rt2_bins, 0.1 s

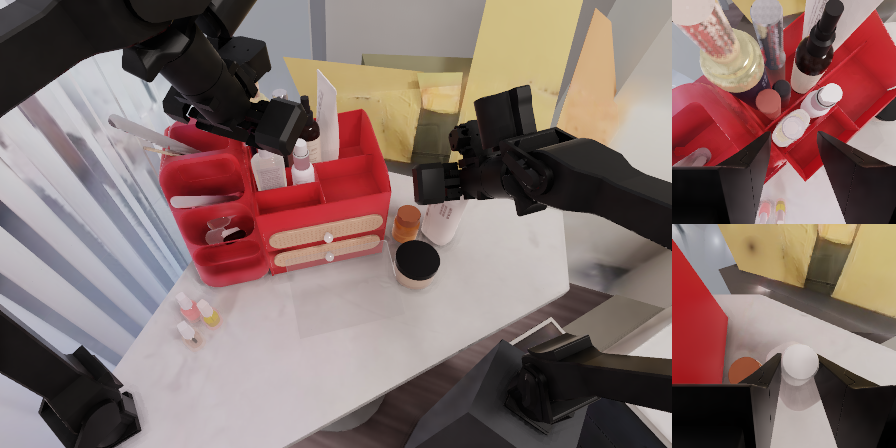R 322 -237 155, 70 6 -71, 9 -100 0, 21. L 307 85 266, 38 -23 -90, -49 -87 1, 39. Camera -101 -10 571, 63 -3 -78, -5 -100 0

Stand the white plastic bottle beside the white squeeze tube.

0 129 128 127 128 128 115 228 110 133 130 124 121 117 138
